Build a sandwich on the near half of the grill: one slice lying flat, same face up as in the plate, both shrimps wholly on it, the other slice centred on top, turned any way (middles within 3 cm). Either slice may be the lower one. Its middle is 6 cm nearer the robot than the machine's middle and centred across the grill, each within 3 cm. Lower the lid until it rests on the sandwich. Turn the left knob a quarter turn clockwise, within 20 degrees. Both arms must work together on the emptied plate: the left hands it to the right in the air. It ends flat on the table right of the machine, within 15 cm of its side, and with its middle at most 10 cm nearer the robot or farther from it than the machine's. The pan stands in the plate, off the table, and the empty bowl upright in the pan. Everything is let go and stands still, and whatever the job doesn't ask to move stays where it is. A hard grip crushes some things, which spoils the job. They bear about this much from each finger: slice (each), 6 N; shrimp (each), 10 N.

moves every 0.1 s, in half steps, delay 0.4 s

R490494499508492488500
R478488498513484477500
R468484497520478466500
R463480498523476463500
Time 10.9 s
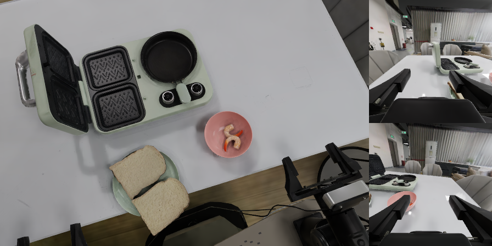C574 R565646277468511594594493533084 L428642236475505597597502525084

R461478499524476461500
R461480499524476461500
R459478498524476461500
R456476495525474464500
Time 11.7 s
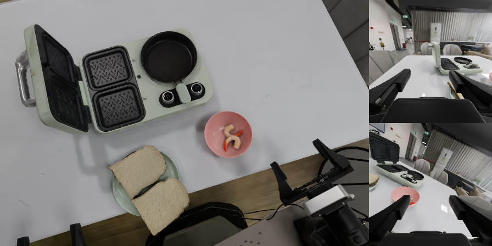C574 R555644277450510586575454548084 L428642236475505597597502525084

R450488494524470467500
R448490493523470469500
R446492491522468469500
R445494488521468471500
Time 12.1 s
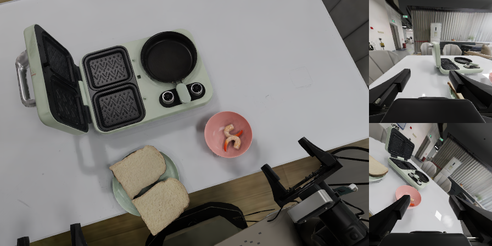C574 R548642276440512579555435552084 L428642236475505597597502525084

R446498486521466471500
R446500486522466473500
R446502484520466475500
R448504485519468476500
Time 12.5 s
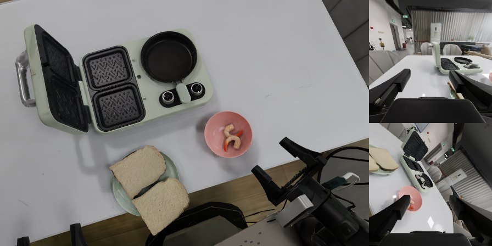C574 R539642275430516570532420551084 L428642236475505597597502525084

R448506485519468478500
R449510483519468478500
R449510481518468480500
R448512479520466481500
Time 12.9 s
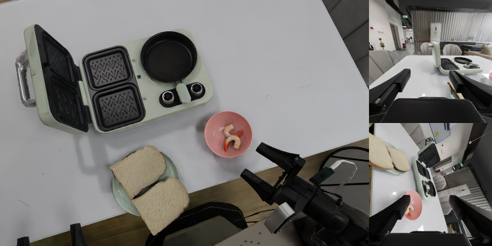C574 R530644272420522556508411545084 L428642236475505597597502525084

R448514477520466483500
R449516475519464485500
R452516473517464486500
R452518471516462488500
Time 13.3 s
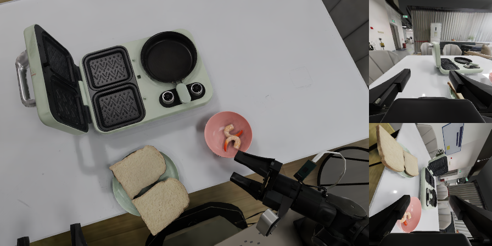C574 R522647268414529542486407535084 L428642236475505597597502525084

R453522470515460490500
R453520468517460492500
R458518467514462494500
R465514471512468495500
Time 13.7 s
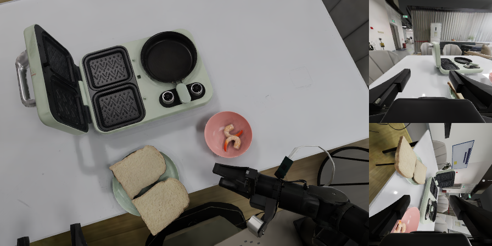C574 R513652264410536524469408522084 L428642236475505597597502525084

R472510475509474498500
R483502487506484502500
R486498490506488502500
R486498490506490502500
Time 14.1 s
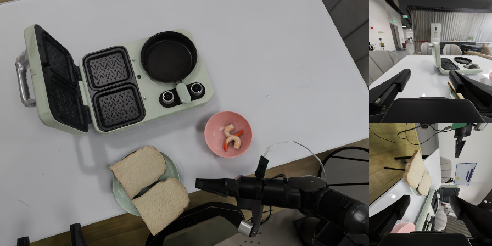C574 R506657258409541505459409507084 L428642236475505597597502525084

R486498490505490504500
R488498492503490503500
R488496492503490503500
R488496492503490503500
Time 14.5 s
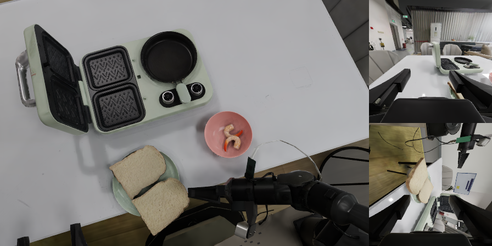C574 R503660255410543496457410500084 L428642236475505597597502525084

R490496493505492504500
R493492496503496503500
R496488499
R498486501
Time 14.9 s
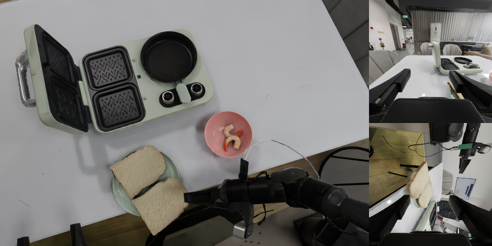C574 R501662253411543490457410496084 L428642236475505597597502525084

R497488503
R499488504
R499486504501504504500
R499488504
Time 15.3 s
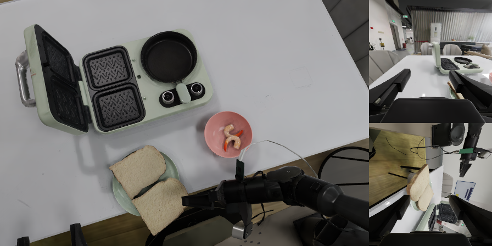C574 R501662252411544487457410493084 L428642236475505597597502525084

R499490504
R499492502
R500496500
hold
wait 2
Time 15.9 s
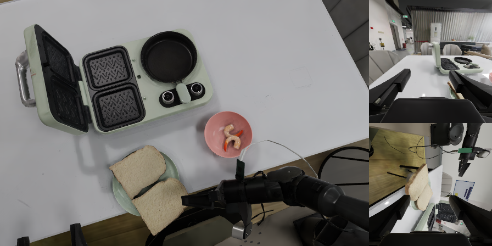C574 R500661253410542488458409493084 L428642236475505597597502525084

R499522498
R495544496499500498500
R491558495
R491562495499498498500
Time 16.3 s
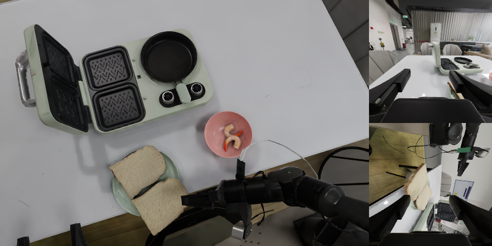C574 R500661253410542488459409493084 L428642236475505597597502525084

R490560493
R490558491498496499500
R476536489
R462514487
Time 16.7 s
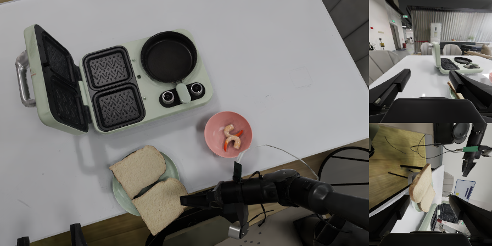C574 R499669253411544489457410495084 L428642236475505597597502525084

R450496487501496504500
R447492489503496503500
R465494492502496499481
R483492495502496494481
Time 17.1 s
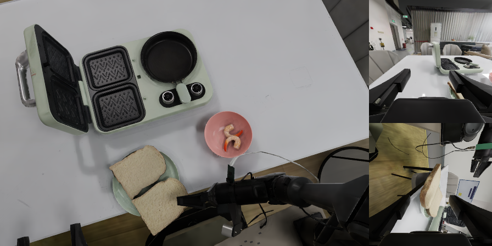C574 R496676251412545488455411496084 L428642236475505597597502525084

R493490496502496492477
R495484496502496492484
R493476494503494497471
R493472494502494499477
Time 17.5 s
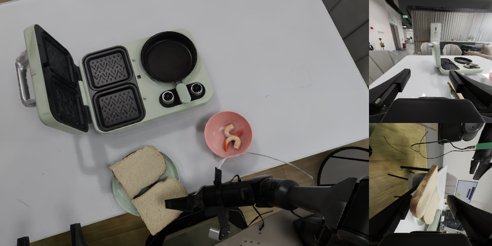C574 R490676251412545488455411496066 L428642236475505597597502525084

R493472494504494501479
R493476496504496501488
R495482496504496501491
R496486499
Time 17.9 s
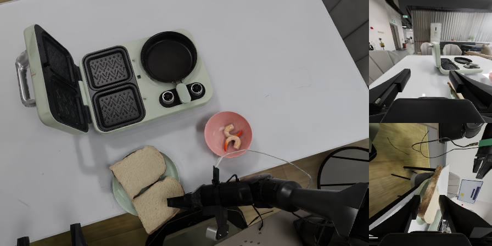C574 R490674251413548488452413496029 L428642236475505597597502525084

R496490499504496501500
R496492499504496501500
R496490499503496503500
R496490499503496503500
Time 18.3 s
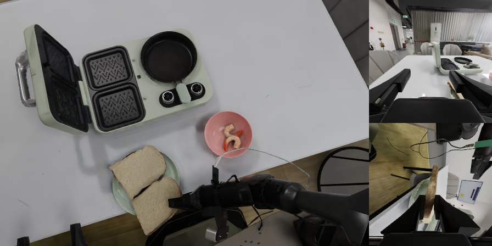C574 R489672250413549488452413496014 L428642236475505597597502525084

R498488499
R498486499
R498482499
R500480500
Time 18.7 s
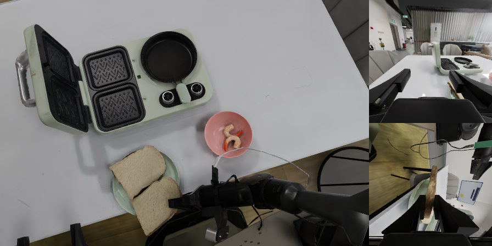C574 R489672250413548487452413495014 L428642236475505597597502525084

R500472500
R499464502
R499438502500500494500
R501416502500502492500
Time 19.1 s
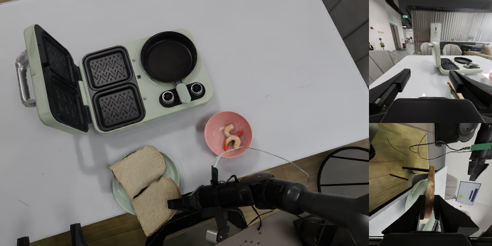C574 R489669250413548487453412494014 L428642236475505597597502525084

R501438502500502492500
R503474503500504494500
R502500507499504496500
R501506511499506496500
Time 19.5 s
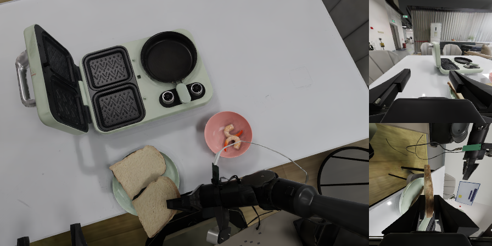C574 R488659250414549486452413493014 L428642236475505597597502525084

R499506512499506498500
R499504512499506498500
R499502512
R498502508
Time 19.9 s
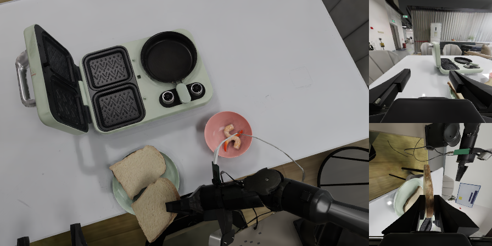C574 R489655249415550485451413492014 L428642236475505597597502525084

R498504506
R499504502
R499502502
hold
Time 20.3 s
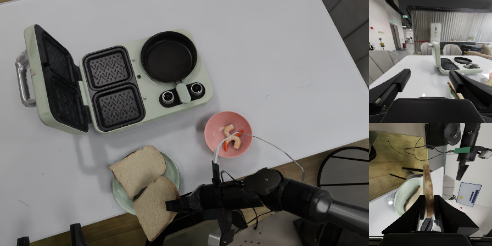C574 R489655250415550486450414493014 L428642236475505597597502525084

R489492522504510499500
R478482541507518496500
R469476558507526496500
R466476561508530494500
R467480563508534494500
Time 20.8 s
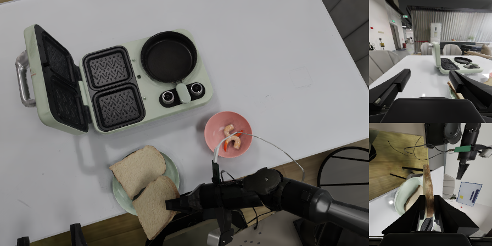C574 R488655251415551488450414493014 L428642236475505597597502525084

R466480565508536494500
R468480568508536494500
R469478570507538496500
R469478570509540496500
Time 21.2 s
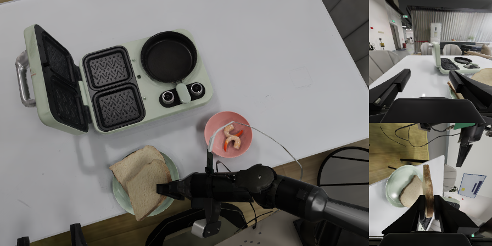C574 R482651261415553504447415499014 L428642236475505597597502525084

R471476573511540497500
R472474575511542497500
R473472578511544499500
R475472578513546500500
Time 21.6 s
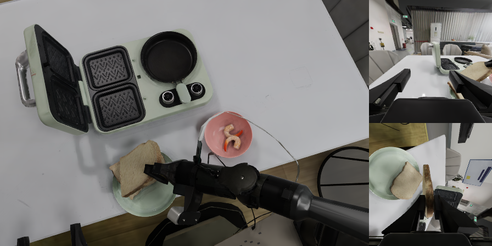C574 R476649271419555522446416509014 L428642236475505597597502525084

R475470578512546501500
R475466578513546504500
R477460579517546505500
R480458577517548507500
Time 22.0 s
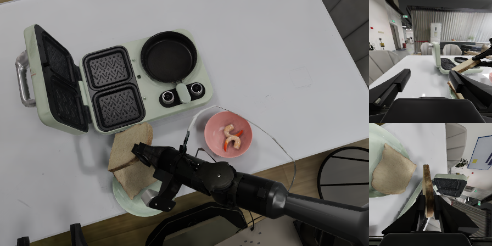C574 R470648282427556541448417521014 L428642236475505597597502525084

R481456578519548508500
R483452578520548510500
R488448576521548512500
R498446556520534510500
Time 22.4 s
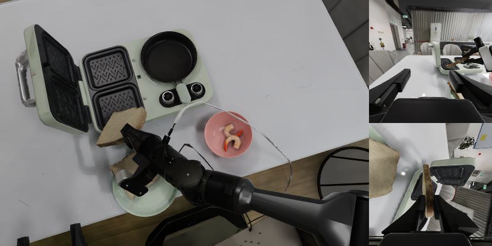C574 R463649292439554557456416533014 L428642236475505597597502525084

R503440549522530511500
R503436547524528511500
R503432549524530511500
R507430540525522507500
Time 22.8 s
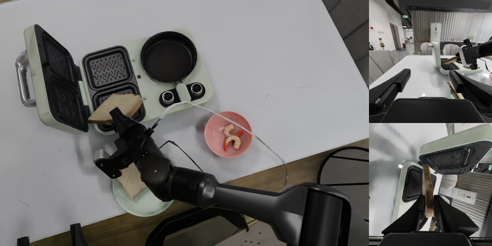C574 R458651301452552571468414541014 L428642236475505597597502525084

R510426536525520507500
R513426535523518507500
R513426535524520509500
R513424533524520509500
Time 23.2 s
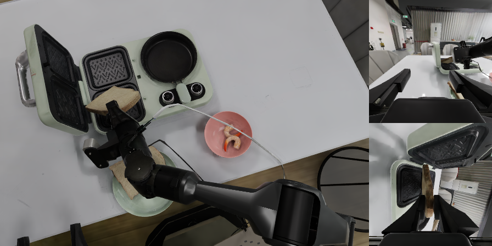C574 R455652306459549577477413543014 L428642236475505597597502525084

R515424536525520507500
R515422536525518507500
R518418530526514505500
R522418523524512503500
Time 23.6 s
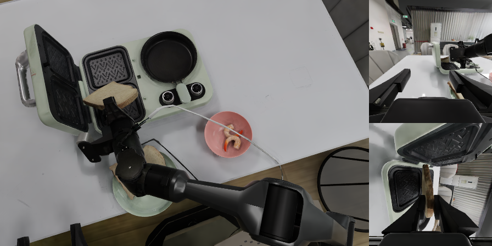C574 R453653308464547581484412544014 L428642236475505597597502525084

R524418519522508502500
R522414519524508503500
R522414519524506503500
R522412519524506503500
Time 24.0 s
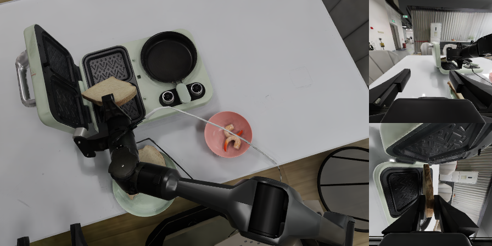C574 R452654310467546583488411544014 L428642236475505597597502525084

R518420516522504502500
R513436512518502501500
R506462508513500500500
R503484505509500498500
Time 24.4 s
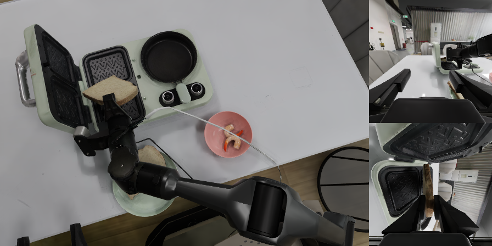C574 R453652311469544584489410543014 L428642236475505597597502525084

R499496502
hold
hold
R500504500
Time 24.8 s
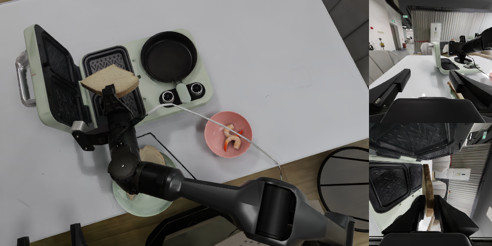C574 R455644313469537588491407536014 L428642236475505597597502525084

R500504500
R500504500
R500504500
R500504500
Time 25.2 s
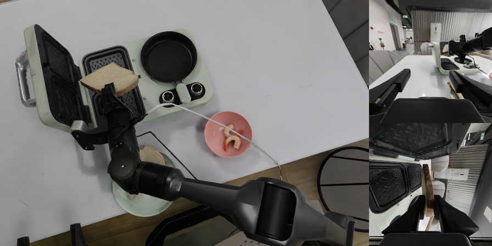C574 R455643313470536588491407535014 L428642236475505597597502525084

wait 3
R498522499497500497500
R496540501495500496500
R494552500493500496500
R494558500493498496500
R494548500494498498500
R494536500
R494518500
R494506500
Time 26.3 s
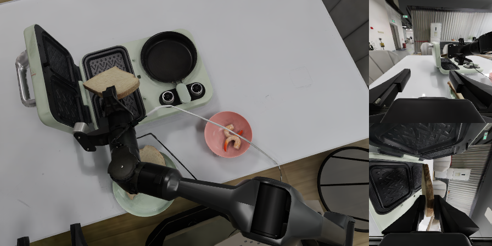C574 R455650313471539588488408537014 L428642236475505597597502525084

R496500501499498502514
R496500501499498502514
R496500501499498502507
R496502501
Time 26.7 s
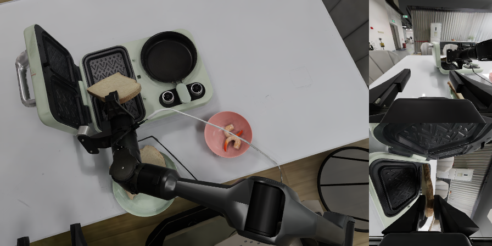C574 R454654313471540587487408538014 L428642236475505597597502525084

hold
hold
R499512502498500499522
R501520502500500500522
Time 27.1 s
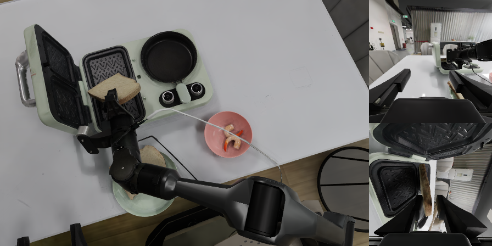C574 R454654313471540587488408538028 L428642236475505597597502525084

R501528502500500500530
R501532502500502500521
R509520482500502500509
R518506459
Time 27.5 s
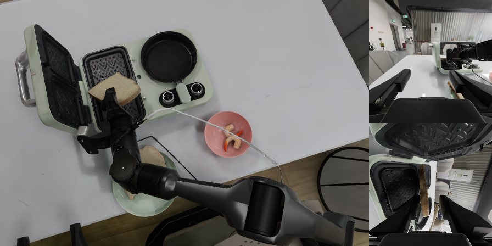C574 R454655313470540586488408538049 L428642236475505597597502525084

R521482448
R521454444
R520416460
R523396478
